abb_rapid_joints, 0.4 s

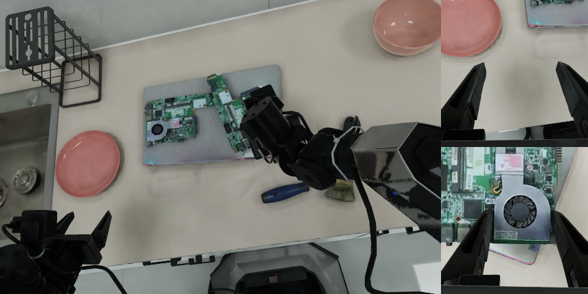R joints 40 121 -72 -6 -24 18, 412 -64 74, 64 14 -76, 20 -98 -1, 51. L joints -13 66 -18 -20 3 -1, 270 286 176, 78 -12 -61, -15 -99 0, 67. Camera 143 -42 720, 36 12 -93, -15 -97 -18
T_ROB_R: MoveAbsJ [40.2,120.8,-71.7,-5.6,-23.5,18.0], vmax, fine, tool0;
T_ROB_R: g_MoveTo 50.6;
T_ROB_L: MoveAbsJ [-12.8,66.0,-18.0,-19.8,3.4,-1.0], vmax, fine, tool0;
T_ROB_L: g_MoveTo 66.8;

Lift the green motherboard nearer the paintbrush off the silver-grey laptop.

T_ROB_R: MoveAbsJ [46.3,126.5,-82.5,8.7,-38.2,39.6], vmax, fine, tool0;
T_ROB_R: g_MoveTo 10.0;
T_ROB_L: MoveAbsJ [-19.9,80.9,-27.7,-20.0,4.1,-0.6], vmax, fine, tool0;
T_ROB_L: g_MoveTo 66.0;
